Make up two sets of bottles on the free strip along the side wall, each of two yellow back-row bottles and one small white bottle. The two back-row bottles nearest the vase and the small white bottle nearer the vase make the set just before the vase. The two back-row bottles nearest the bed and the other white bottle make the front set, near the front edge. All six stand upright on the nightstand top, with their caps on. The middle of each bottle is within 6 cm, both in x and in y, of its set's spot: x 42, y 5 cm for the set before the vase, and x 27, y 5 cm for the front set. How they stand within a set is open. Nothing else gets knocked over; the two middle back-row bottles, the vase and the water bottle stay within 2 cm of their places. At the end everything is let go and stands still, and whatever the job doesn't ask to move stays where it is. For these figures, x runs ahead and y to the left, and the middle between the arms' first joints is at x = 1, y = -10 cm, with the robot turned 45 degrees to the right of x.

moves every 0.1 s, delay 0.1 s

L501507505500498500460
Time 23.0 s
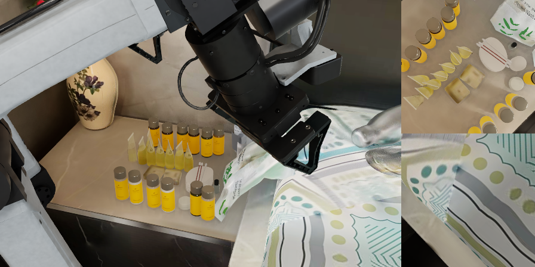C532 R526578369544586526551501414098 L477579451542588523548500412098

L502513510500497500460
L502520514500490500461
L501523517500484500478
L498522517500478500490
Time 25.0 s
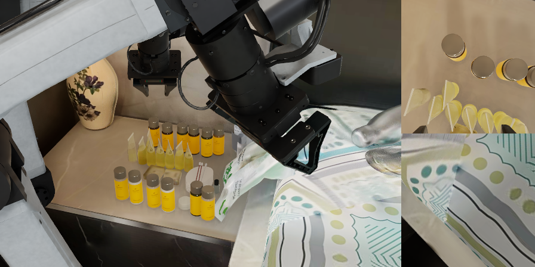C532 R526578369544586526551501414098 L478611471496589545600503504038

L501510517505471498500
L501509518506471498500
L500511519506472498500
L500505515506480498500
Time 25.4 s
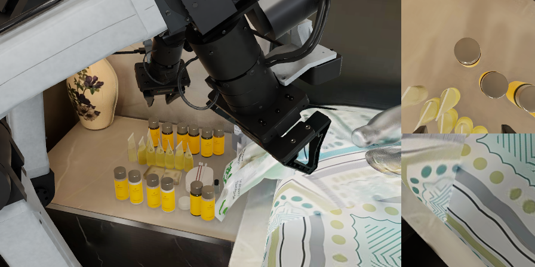C532 R526578369544586526551501414098 L478619475481589541594505534038

L498504515506484499500
L497503515505488499500
L497505515504489500500
L497505514503491500500
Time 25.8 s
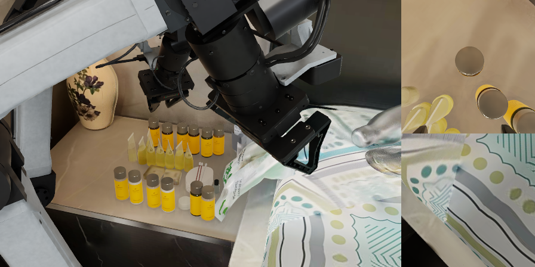C532 R526578369544586526551501414098 L478623477475589539588504548038

L499502512504494500500
L500500512504496500500
L500501512504497500500
L499503513504497500500
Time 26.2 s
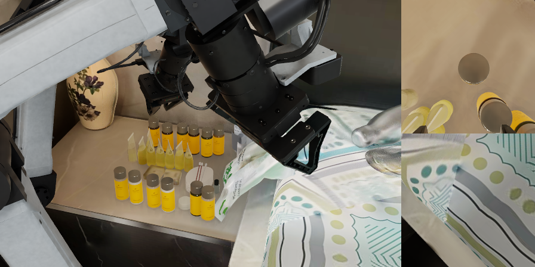C532 R526578369544586526551501414098 L477626478473589538585503553038

L497504512503498501500
L496503509502498502500
L496503507502499502500
L497502506
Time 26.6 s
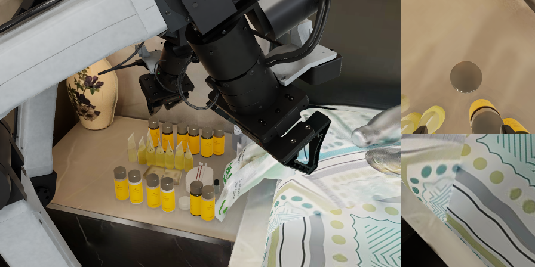C532 R526578369544586526551501414098 L478627480474589538584501554038

L496502505
L495502504501499503500
L495502504501499503500
L495501504502499503500
L495501504501499503500
L495501504501499503500
L496502504
L496502505
L496501505
L496501504
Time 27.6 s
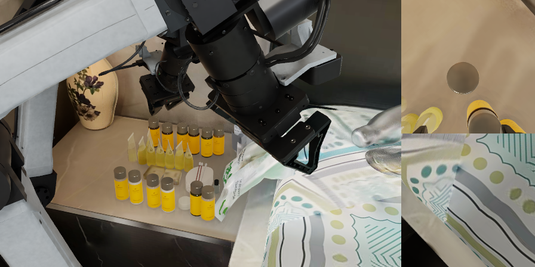C532 R526578369544586526551501414098 L478627481474588539584501554038

L496500504
L496500505
L496500505
L496500505
L496500505
L496500504
L497500504
L498499503
